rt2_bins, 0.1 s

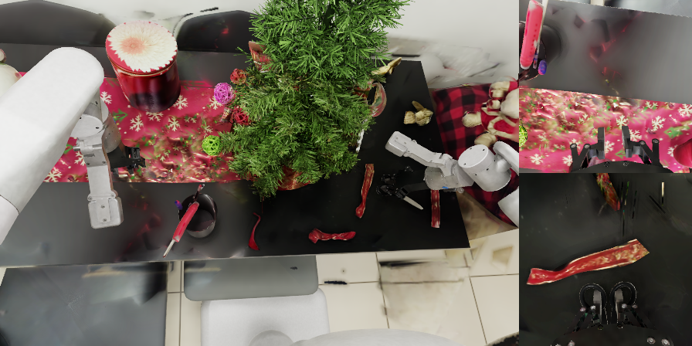R 421 -269 45, 19 30 -94, 82 -57 -1, 17. L 412 373 197, 0 0 -100, -17 99 0, 21. Camera 152 200 861, 35 -14 -93, -6 -99 13

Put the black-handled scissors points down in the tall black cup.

0 117 144 136 138 123 141 255 128 128 128 128 128 128 177
